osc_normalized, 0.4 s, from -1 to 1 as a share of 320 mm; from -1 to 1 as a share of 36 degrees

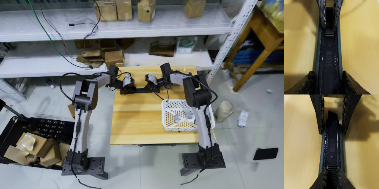R 461 -36 28, 3 84 -54, 100 -2 2, 12. L 463 44 14, -4 -83 -55, -100 4 1, 34. Camera -146 0 876, 55 -1 -83, -4 -100 -2

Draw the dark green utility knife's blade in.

[-0.001, 0.000, 0.000, 0.007, 0.004, 0.000, 1.00, -0.001, 0.003, -0.006, 0.023, 0.016, 0.005, 1.00]
